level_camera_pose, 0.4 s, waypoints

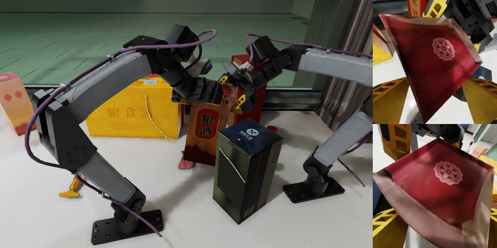R 124 327 658, -84 49 -24, -38 -22 90, 88. L 51 308 608, 56 72 42, 78 -27 -57, 89. Camera 619, 0 54 84, 100 0 0
R531582414416549476462478590088 L513577402556572542578473443089

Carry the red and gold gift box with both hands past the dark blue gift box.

R510576402417544466451470582088 L498576390546573551587473459088
